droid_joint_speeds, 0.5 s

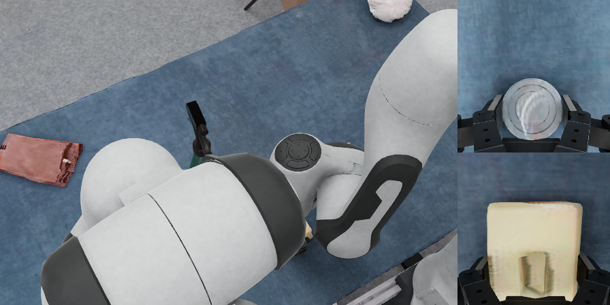R joints 20 6 19 -165 -15 170 99, 255 -18 21, 1 -1 -100, -100 1 -1, 68. L joints -9 1 11 -168 1 153 136, 260 261 21, -27 0 -96, 1 100 0, 50. Camera -75 298 1075, 45 -26 -86, -50 -87 0

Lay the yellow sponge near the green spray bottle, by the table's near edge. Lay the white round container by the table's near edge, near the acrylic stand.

[0.00, 0.00, 0.00, 0.00, 0.00, 0.00, 0.00, 0.67, 0.00, 0.00, 0.00, 0.00, 0.00, 0.00, 0.00, 0.89]
